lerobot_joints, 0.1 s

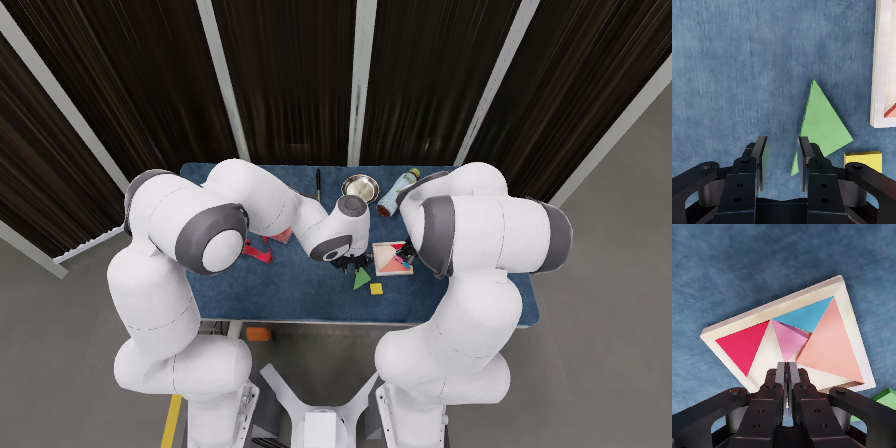R joints -10 7 6 -154 67 155 -3, 404 -250 49, 17 39 -90, -94 35 -3, 1. L joints -1 17 -41 -141 21 154 -105, 339 -90 63, -1 -3 -100, 2 -100 3, 22. Camera -169 -37 1127, 53 -1 -85, 1 -100 1
{"right_j1.pos": -10.4, "right_j2.pos": 7.2, "right_j3.pos": 6.4, "right_j4.pos": -153.6, "right_j5.pos": 67.0, "right_j6.pos": 155.1, "right_j7.pos": -2.5, "right_grip.pos": 2, "left_j1.pos": -0.6, "left_j2.pos": 17.2, "left_j3.pos": -40.8, "left_j4.pos": -141.3, "left_j5.pos": 21.0, "left_j6.pos": 153.6, "left_j7.pos": -105.1, "left_grip.pos": 26}

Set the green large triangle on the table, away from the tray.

{"right_j1.pos": -10.4, "right_j2.pos": 7.2, "right_j3.pos": 6.4, "right_j4.pos": -153.6, "right_j5.pos": 67.0, "right_j6.pos": 155.1, "right_j7.pos": -2.5, "right_grip.pos": 0, "left_j1.pos": -4.0, "left_j2.pos": 20.5, "left_j3.pos": -39.0, "left_j4.pos": -138.2, "left_j5.pos": 24.5, "left_j6.pos": 152.5, "left_j7.pos": -105.9, "left_grip.pos": 73}
